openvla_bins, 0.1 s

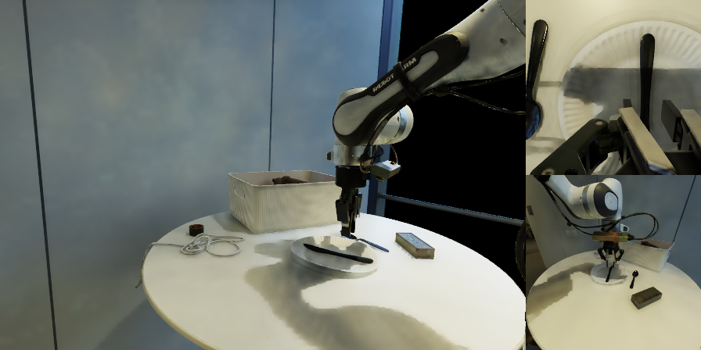R 219 141 743, -1 99 15, -56 12 -82, 32. Camera 322, 2 -99 -15

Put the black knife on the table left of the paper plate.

128 128 128 128 128 128 94
